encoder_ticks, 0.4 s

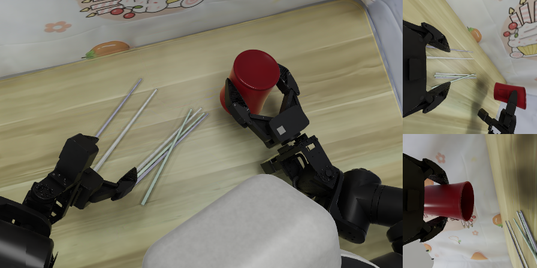R joints 6 -48 53 -103 145 46 32, 416 -168 195, 97 22 10, -24 93 30, 88. L joints 4 49 -18 -136 25 60 -24, 357 121 104, 35 -56 -75, -84 -54 1, 92. Camera 141 19 1123, 19 -7 -98, -34 -94 0
2114,1501,2648,872,3702,2575,2414,88,2091,2601,1848,503,2330,2732,1770,92

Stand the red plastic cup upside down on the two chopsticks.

2095,1519,2650,916,3741,2576,2388,68,2071,2557,1832,462,2336,2742,1788,92
